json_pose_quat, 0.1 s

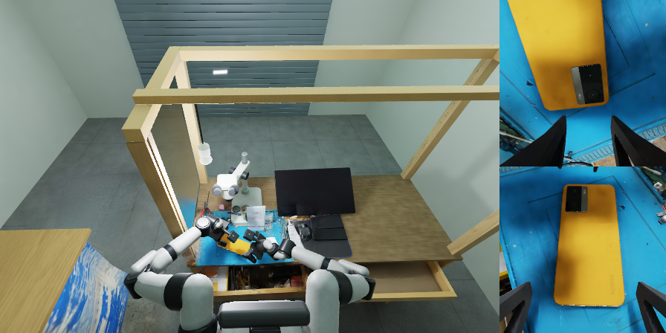R 394 32 46, 28 70 -66, 92 -38 -1, 89. L 443 169 56, 0 0 -100, -85 52 0, 38. Camera -107 33 1132, 69 -2 -72, -2 -100 0
{"right": {"position": [0.394, 0.032, 0.046], "rotation": [0.233, -0.759, -0.506, -0.338], "gripper": 0.089}, "left": {"position": [0.443, 0.169, 0.056], "rotation": [0.001, 0.490, -0.872, -0.002], "gripper": 0.038}}

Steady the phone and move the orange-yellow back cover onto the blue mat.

{"right": {"position": [0.396, 0.032, 0.045], "rotation": [0.231, -0.758, -0.506, -0.341]}, "left": {"position": [0.444, 0.169, 0.056], "rotation": [-0.002, 0.490, -0.871, -0.002]}}
